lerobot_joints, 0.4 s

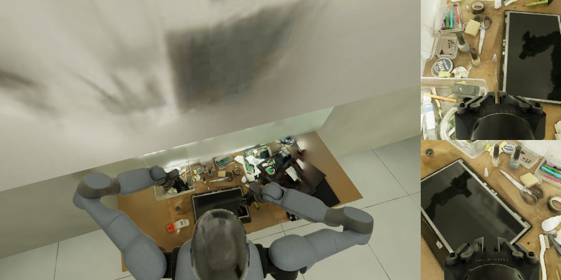R joints -6 23 -64 116 56 -41 -9, 378 -160 83, 24 40 -89, 86 -51 0, 27. L joints -39 -41 117 -97 -70 11 24, 452 157 95, 12 -48 -87, -96 -26 1, 8. Camera -92 13 1389, 57 0 -82, -3 -100 -2
{"right_j1.pos": -5.6, "right_j2.pos": 22.9, "right_j3.pos": -63.8, "right_j4.pos": 115.8, "right_j5.pos": 55.9, "right_j6.pos": -40.9, "right_j7.pos": -8.9, "right_grip.pos": 26, "left_j1.pos": -38.6, "left_j2.pos": -41.5, "left_j3.pos": 116.9, "left_j4.pos": -97.4, "left_j5.pos": -69.8, "left_j6.pos": 11.3, "left_j7.pos": 23.5, "left_grip.pos": 7}

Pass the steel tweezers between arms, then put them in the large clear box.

{"right_j1.pos": -6.5, "right_j2.pos": 17.8, "right_j3.pos": -67.6, "right_j4.pos": 118.6, "right_j5.pos": 64.7, "right_j6.pos": -36.7, "right_j7.pos": 2.9, "right_grip.pos": 27, "left_j1.pos": -37.6, "left_j2.pos": -39.6, "left_j3.pos": 117.1, "left_j4.pos": -91.4, "left_j5.pos": -68.7, "left_j6.pos": 7.9, "left_j7.pos": 27.5, "left_grip.pos": 0}
